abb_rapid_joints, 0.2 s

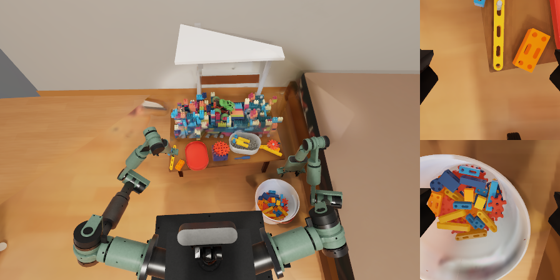R joints 127 -67 -71 -101 28 143 8, 403 -462 4, -2 1 -100, 0 -100 -1, 75. L joints 22 90 -64 -95 -42 134 -59, 508 224 133, 21 -2 -98, -11 -99 -1, 75. Camera -130 -16 1263, 54 0 -84, -5 -100 -2
T_ROB_R: MoveAbsJ [126.9,-66.8,-71.2,-100.8,28.5,143.4,8.1], vmax, fine, tool0;
T_ROB_R: g_MoveTo 75.4;
T_ROB_L: MoveAbsJ [22.2,89.7,-63.6,-94.7,-41.8,133.6,-59.5], vmax, fine, tool0;
T_ROB_L: g_MoveTo 75.4;

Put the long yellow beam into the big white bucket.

T_ROB_L: MoveAbsJ [21.7,90.3,-63.0,-93.3,-41.6,132.7,-60.1], vmax, fine, tool0;
